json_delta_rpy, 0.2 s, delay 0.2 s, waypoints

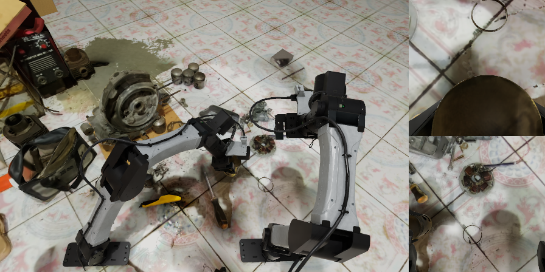R 275 -323 311, 47 0 -88, 0 -100 0, 98. L 277 -172 100, -11 -57 -81, -99 16 2, 58. Camera -132 -38 875, 57 -3 -82, -2 -100 2

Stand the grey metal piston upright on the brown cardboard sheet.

{"right": {"position": {"x": 0.1, "y": 0.0, "z": 0.1}}, "left": {"position": {"x": -0.6, "y": -1.4, "z": 2.9}, "rotation": {"roll": -1.3, "pitch": -0.2, "yaw": -0.9}, "grip": 0.17}}
